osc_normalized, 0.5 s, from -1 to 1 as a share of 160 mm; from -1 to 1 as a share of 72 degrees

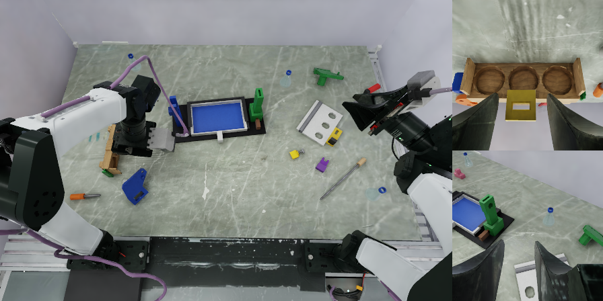R 339 -295 233, 78 63 0, 63 -78 0, 33. L 296 303 64, 1 27 -96, -100 2 -1, 52. Camera 1 -1 720, 39 1 -92, 1 -100 0

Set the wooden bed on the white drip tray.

[0.000, 0.000, 0.000, 0.000, 0.000, 0.000, 0.26, 0.000, -0.003, 0.000, -0.010, 0.001, -0.006, 0.78]
